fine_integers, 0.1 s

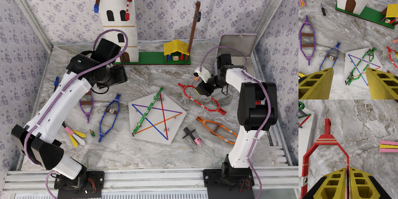R 406 -226 46, 23 50 -83, 78 -61 -15, 4. L 328 142 261, 47 -11 -88, 18 -96 21, 53. Camera -152 2 953, 49 1 -87, -1 -100 -2
40586,-22566,4616,-24447,-11256,-6224,364,32750,14203,26058,28733,3338,7031,5278

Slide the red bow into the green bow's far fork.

42280,-20201,9077,-24053,-8935,-6832,0,35268,9443,26988,27155,4324,7436,5200
